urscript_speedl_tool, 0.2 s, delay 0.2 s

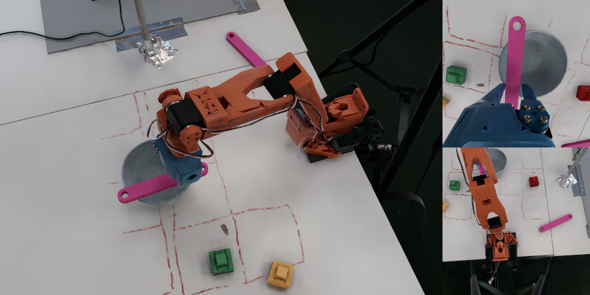R -64 562 248, -12 99 -2, -44 -3 90, 21. Camera 659, 0 89 46, 100 0 0

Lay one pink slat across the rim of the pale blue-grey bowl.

speedl(in_tool([0.001, 0.011, 0.015, -0.01, -0.04, 0.06]), a=5)
rq_move(219)
